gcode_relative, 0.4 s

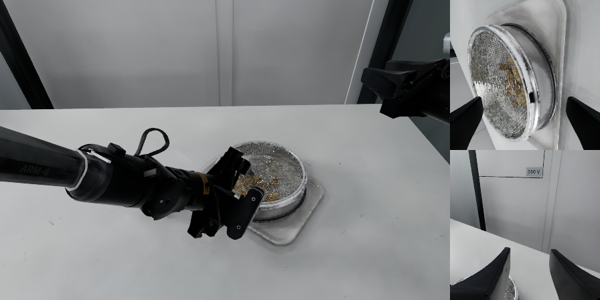R 398 -256 296, 86 50 -5, 50 -86 -1, 40. L 360 -38 69, 54 -48 -69, -52 46 -72, 94. Camera -1 -31 488, 76 2 -65, 1 -100 -2

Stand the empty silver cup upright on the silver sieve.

T1 G91 G1 X0.0 Y0.0 Z0.0 A0.0 B0.0 C0.0 S40.2
T2 G91 G1 X-21.9 Y41.0 Z18.9 A-7.9 B2.6 C9.0 S99.2
